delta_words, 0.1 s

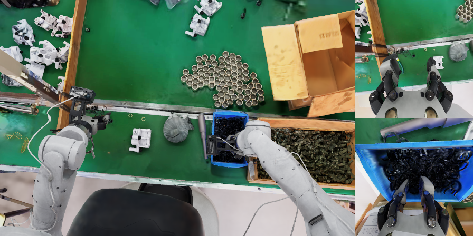R 209 1133 105, -13 99 1, 7 0 100, 26. L -267 978 200, 12 79 60, 98 0 -20, 71. Camera 1173, 0 98 18, 100 0 0

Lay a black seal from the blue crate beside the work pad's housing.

R right 1 up 2 away 1 tipaway 0 close 14 L open 1
